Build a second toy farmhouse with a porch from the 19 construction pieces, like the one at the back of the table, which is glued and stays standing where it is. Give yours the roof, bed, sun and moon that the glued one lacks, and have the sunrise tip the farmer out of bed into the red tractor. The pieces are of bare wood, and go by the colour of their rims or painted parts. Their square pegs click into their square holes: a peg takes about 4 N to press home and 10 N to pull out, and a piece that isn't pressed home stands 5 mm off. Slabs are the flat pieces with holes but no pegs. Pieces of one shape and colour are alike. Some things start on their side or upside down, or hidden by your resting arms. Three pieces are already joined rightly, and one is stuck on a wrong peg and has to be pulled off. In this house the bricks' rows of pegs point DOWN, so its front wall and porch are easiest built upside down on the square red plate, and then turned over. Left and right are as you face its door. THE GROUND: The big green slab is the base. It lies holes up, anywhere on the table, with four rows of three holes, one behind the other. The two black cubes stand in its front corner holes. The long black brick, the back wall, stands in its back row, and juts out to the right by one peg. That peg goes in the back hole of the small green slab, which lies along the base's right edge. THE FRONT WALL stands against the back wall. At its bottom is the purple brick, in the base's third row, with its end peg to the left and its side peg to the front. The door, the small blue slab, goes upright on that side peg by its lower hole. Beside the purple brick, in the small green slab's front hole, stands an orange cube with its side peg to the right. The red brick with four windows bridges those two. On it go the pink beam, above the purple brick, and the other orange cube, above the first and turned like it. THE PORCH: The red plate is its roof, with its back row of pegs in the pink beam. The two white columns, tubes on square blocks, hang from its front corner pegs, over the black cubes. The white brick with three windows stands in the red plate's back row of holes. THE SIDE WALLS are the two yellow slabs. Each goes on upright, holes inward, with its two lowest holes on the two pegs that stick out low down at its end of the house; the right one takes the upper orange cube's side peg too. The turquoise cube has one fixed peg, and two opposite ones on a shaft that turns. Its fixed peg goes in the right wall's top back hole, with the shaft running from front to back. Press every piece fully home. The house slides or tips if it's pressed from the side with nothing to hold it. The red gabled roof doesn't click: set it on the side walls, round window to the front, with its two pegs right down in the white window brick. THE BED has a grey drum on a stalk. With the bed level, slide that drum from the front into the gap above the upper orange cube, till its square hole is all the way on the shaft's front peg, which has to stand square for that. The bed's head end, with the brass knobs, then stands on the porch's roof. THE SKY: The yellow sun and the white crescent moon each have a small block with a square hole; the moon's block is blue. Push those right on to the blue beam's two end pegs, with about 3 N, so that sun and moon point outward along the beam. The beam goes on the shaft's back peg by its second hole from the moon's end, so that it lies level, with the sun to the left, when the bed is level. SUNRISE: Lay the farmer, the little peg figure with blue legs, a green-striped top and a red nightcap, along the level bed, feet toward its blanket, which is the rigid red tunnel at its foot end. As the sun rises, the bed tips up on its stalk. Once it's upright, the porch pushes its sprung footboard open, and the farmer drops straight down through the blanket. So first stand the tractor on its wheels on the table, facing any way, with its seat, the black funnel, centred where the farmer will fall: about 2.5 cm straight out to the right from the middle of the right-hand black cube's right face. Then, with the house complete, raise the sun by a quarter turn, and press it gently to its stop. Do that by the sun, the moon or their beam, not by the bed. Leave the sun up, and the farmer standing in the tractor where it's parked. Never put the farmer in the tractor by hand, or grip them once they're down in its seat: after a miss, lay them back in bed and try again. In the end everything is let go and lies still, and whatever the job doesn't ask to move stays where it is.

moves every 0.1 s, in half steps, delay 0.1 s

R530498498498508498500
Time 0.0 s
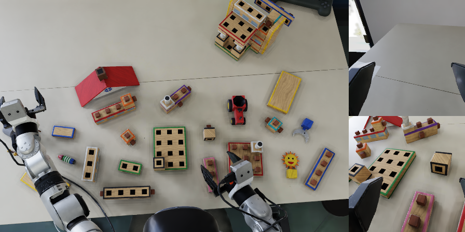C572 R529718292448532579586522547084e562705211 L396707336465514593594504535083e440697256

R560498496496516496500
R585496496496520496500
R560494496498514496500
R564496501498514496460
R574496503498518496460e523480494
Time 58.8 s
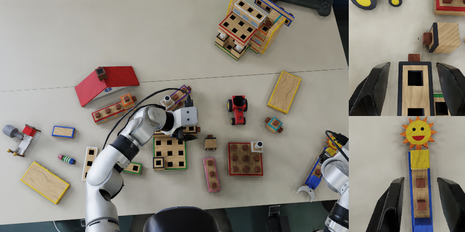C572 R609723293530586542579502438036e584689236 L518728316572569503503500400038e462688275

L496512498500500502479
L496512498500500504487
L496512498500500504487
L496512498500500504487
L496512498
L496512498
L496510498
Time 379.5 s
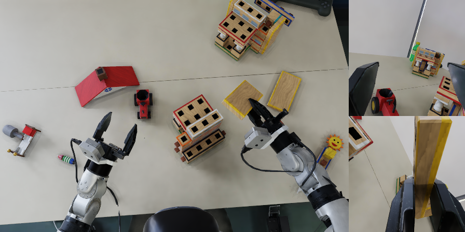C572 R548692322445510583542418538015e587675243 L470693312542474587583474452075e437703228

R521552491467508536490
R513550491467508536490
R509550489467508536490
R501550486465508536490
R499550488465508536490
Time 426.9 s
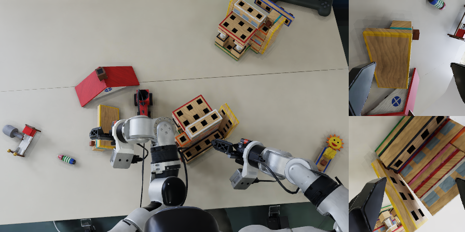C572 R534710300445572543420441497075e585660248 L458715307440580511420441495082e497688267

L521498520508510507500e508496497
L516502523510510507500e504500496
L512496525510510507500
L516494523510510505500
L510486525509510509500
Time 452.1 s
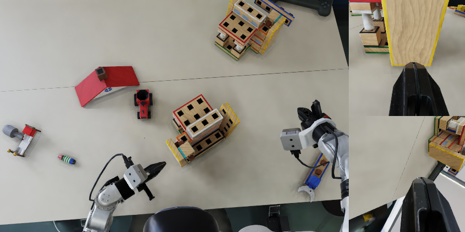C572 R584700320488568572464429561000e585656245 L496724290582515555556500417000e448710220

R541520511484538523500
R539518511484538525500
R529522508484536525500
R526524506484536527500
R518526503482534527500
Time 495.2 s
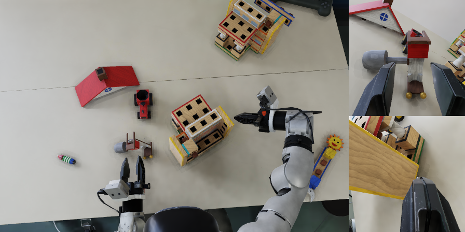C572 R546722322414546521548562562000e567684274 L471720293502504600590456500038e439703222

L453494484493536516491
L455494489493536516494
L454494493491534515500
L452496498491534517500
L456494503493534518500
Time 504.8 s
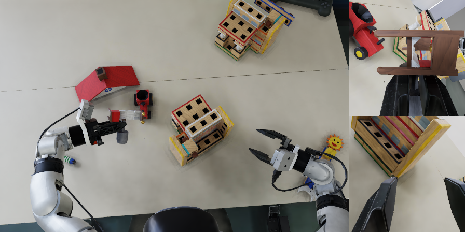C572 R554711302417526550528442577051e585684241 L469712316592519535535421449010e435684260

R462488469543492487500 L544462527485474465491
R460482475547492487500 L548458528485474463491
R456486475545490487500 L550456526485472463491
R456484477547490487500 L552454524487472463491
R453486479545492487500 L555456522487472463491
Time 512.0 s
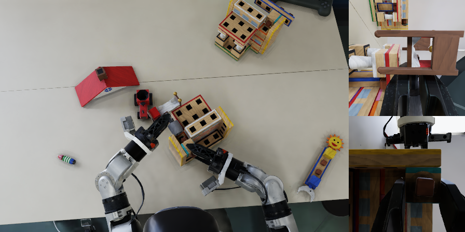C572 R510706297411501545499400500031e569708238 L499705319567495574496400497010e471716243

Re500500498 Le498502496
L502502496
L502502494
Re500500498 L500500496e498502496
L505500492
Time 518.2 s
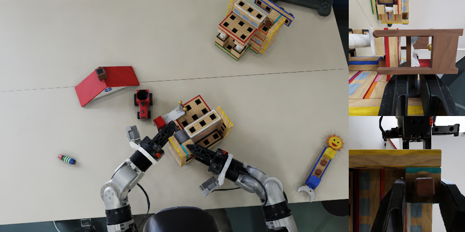C572 R510706297411501545499400499031e568708237 L502705312567495574496400496020e471717236

hold
hold
hold
hold
hold
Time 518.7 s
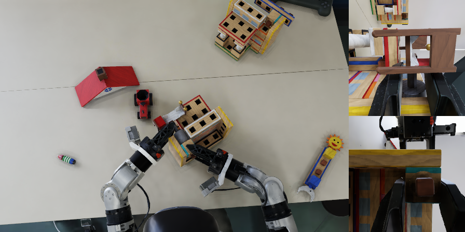C572 R510706297411501545499400499031e568708237 L502705312566496575497400497022e471717236

hold
hold
hold
R500500500498500502514 L496500496
R500500500498500502514 L493500491
R500500498498498502510 L487498489
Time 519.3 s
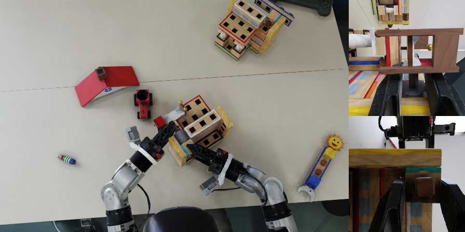C572 R510706297411501546499400499038e568708237 L502705312566496575497400497022e471717235

L485496489
L483494489e504500494
L484494495e506500496
L486494499
L490496501
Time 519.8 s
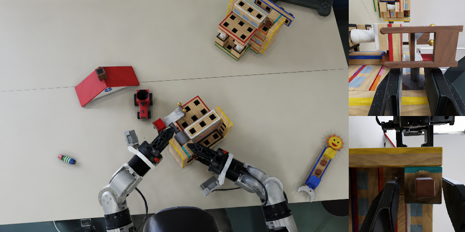C572 R510706297411500546500400500044e568708237 L501706309567497574498400498022e472717234

L490494503
L490494503
L490494503
L492494503
L494496504
L496498502
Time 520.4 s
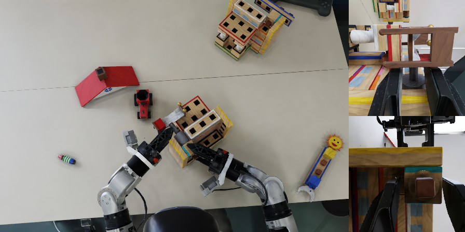C572 R510706297411500545500400500044e569708237 L501705309567496574497400497022e472717234

hold
hold
hold
R513500493
R525500488
R533500484
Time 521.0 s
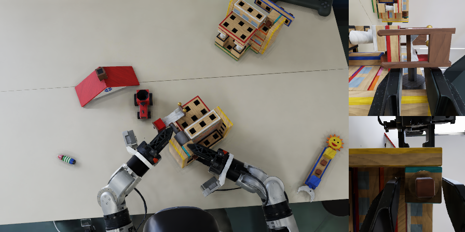C572 R512706296411501545499400500044e569707237 L500705309567495574497400497022e472717234

R523498492
R519498493
R518498495
R521500493
R521498493
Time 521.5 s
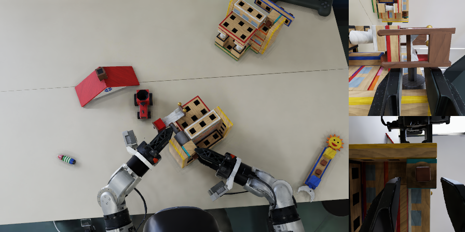C572 R516706294410500545499400500044e572705234 L500705309567495574497400497022e472717233

R521500493
R521500493
R516500495
R510500499
R506500500
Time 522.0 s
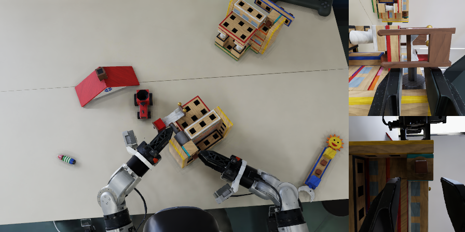C572 R518706292410500545500400500044e573704233 L500705309567495574497400497022e472717233

R506500500
R506500500
R506500500
hold
hold
hold
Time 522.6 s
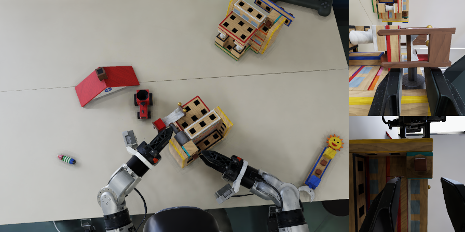C572 R519706292411500545500400500044e573704231 L500705309567495574497400497022e472717233

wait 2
R513502487493512510500
R528504472487524519500
R539500465484530525508
R540494469486530525508
R542494471486532527505
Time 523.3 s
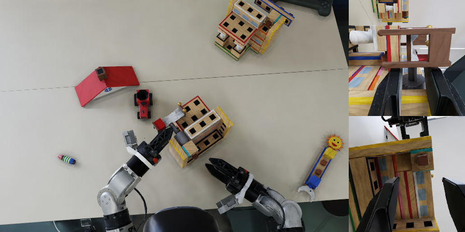C572 R524707287418496557511401509049e571703221 L500705309567495574497400497022e472717233

R542496469484532527500
R546500469484532527500
R548500471484530527500
R548504471484530529500
R550506470482530529500
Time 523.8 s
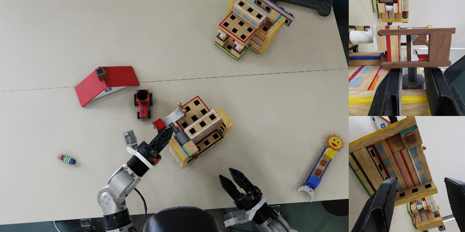C572 R536708280438490578535408516052e565697205 L500705309567495574497400497022e472717233

R552508472480532529500
R552508472480532529500
R554510474480532529500
R554512474480532529500
R554514476480532529500
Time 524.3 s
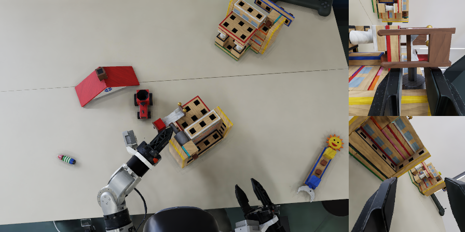C572 R547709274458492591555418518052e562692198 L500705309567495574497400497022e472717233

R554514478480532531500
R554518480478532530500
R556520480478532530500
R554522480476530528500
R553522482476532528500
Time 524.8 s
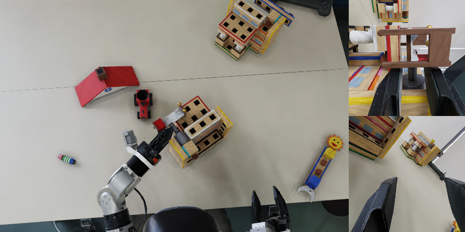C572 R559711270483498598575434512052e561686194 L500705309567495574497400497022e472717233

R553524484476532528500
R551522488478532530500
R551524490476530530500
R549524490476530530500e516468499
R547524491476530530500
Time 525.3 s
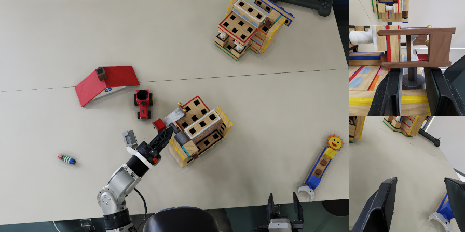C572 R573715268507513599589455500052e563680192 L500705309567495574497400497022e472717233

R549524494476532528500
R548524496476534528500
R546526497476532528500
R548524500476534528500
R546524501476532528500
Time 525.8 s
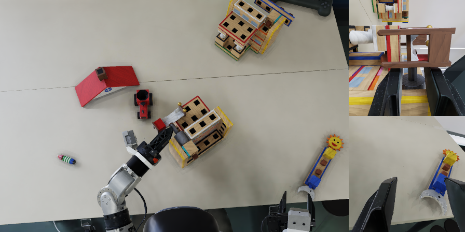C572 R583719269525532591595474483052e568675194 L500705309567495574497400497022e472717233

R544524505476532526500
R542522507476532526500
R541522511476534526500
R539520515478532526500
R535520517480530525500
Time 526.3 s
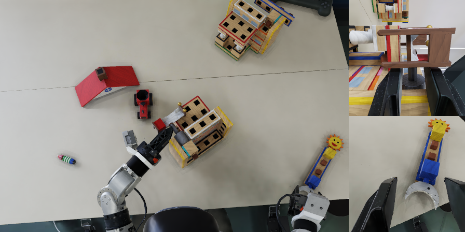C572 R591723272536550579593488465052e574673199 L500705309567495574497400497022e472717233

R529518512482528521500
R525514510485522517500
R520508501489514507500
R518506503492512505500
R518504505492510503500
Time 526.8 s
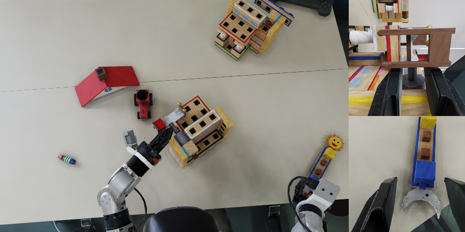C572 R596726276539564566587498451052e580673206 L500705309567495574497400497022e472717233

R517506509492510505500
R518506507492512505500
R517506509494512506500
R516502507494510506500
R514500503496506502500
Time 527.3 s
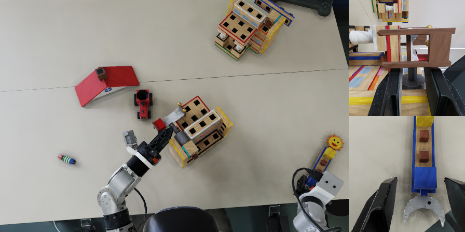C572 R597727278539570560583501445052e582674210 L500705309567495574497400497022e472717233

R512498501
R510496501
R510496501
R510496501
R508496501
R506494500
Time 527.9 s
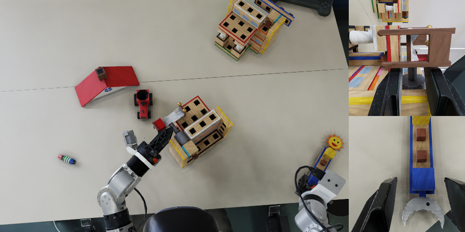C572 R598728278539572558582501443052e583674212 L500705309567495574497400497022e472717233

R506496500
hold
hold
hold
hold
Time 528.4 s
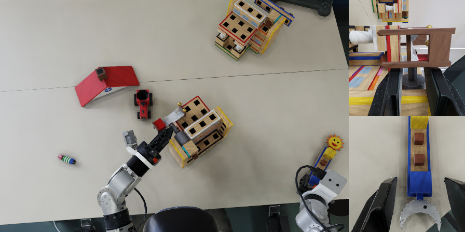C572 R599727278540571558582500443052e583674212 L500705309567495574497400497022e472717233

R509514511
R515524519500500498500
R514528521
R513526515
R511524511
R509520513
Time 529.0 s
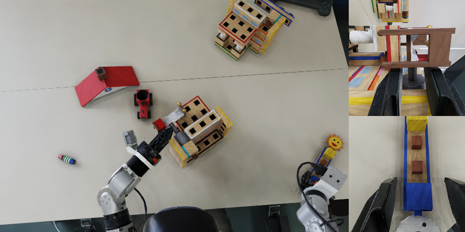C572 R602731281542570557582499442052e584678215 L500705309567495574497400497022e472717233

R507516513
R505514510500498498500
R503512510
R503512510
R505512510
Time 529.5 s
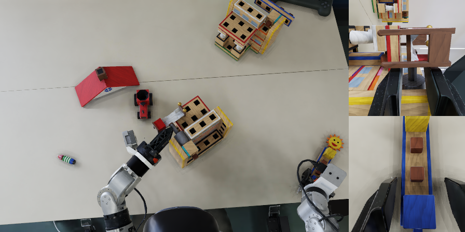C572 R604735283542570557582498443052e584680218 L500705309567495574497400497022e472717233

R503508508500500500466
R500504506500500500466
R496502504500498500479
R496502504500498500487
R496502504500498502487
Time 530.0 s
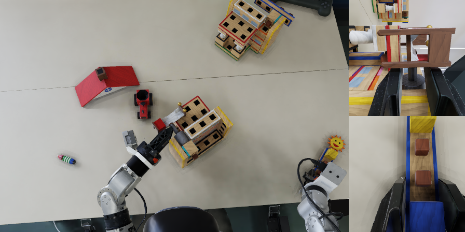C572 R605736284542570558582498443031e584681219 L500705309567495574497400497022e471717233

R496502502500498502487
R496502502
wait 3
R498480500 L482494479512502507500
R498458500 L461488455521502512500
R498450502 L463482453521502512500
R505444514512488507490 L473472464525500516529
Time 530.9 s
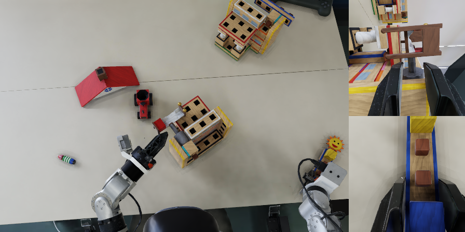C572 R604733284540572557583498444031e585678218 L496705305567494574501400491022e469717230

R509446517515476515490 L476464472530496522529
R505444518519468519490e497472482 L476468476532492530516
R498438524520466522490e497482486 L477472480530488534500
R488438521520466522490 L481474485529484536500
R485436515517466519490 L483474489529482536500
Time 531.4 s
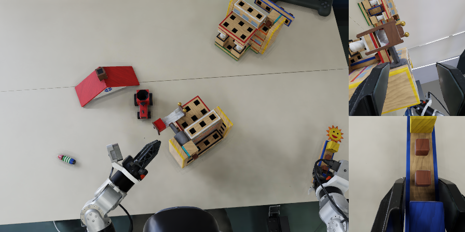C572 R603723286517570569591515462031e585672215 L492698299566490575520407470050e466717226

R473434518519464519490 L485476491527480536500
R466432522521464520490 L482474495528478534500
R458432521521464520490 L482474495528476532500
R453432519519466519490 L482474497528474532500
R447432518519468519490e502502504 L484476497526474530500
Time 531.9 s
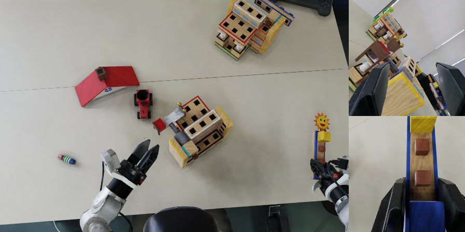C572 R593710290481560578593536495031e585668216 L488692297556490582551425457050e467716222

R441434518519468519490e502508506 L488474497526476528500
R459452513513478513490 L490482499519482519500
R457456511511478511490 L490486501519482519500
R449448514513474513490 L490486501521482520500
R451450514515478513490 L490486499519484517500
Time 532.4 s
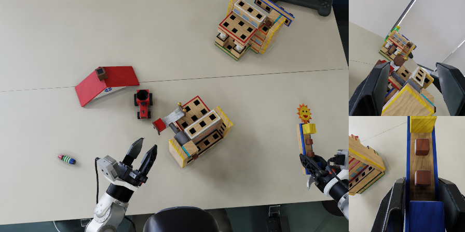C572 R583702291461552576588546514031e585668217 L487689297547486587566440454050e470716219

R447448516515478515490e503512510 L494476496523484520500e490494479
R441446516515476517490e505518514 L494470494526484522500e488494477
R445452512513478515490 L496468494527486520500
R443458508511478515490 L496464494529486520500
R435452511515476517490 L497466492526486522500
